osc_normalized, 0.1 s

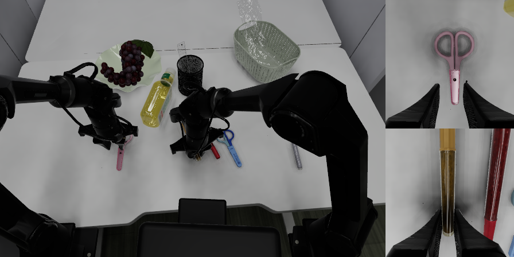R 238 -21 13, 0 0 -100, 36 -93 0, 14. L 244 203 50, -1 1 -100, 0 -100 -1, 30. Camera -114 -1 697, 54 -1 -84, -1 -100 1

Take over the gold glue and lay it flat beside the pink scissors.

[-0.001, 0.000, 0.019, 0.000, 0.000, 0.000, 1.00, 0.004, -0.001, -0.001, 0.000, 0.000, 0.000, 0.38]
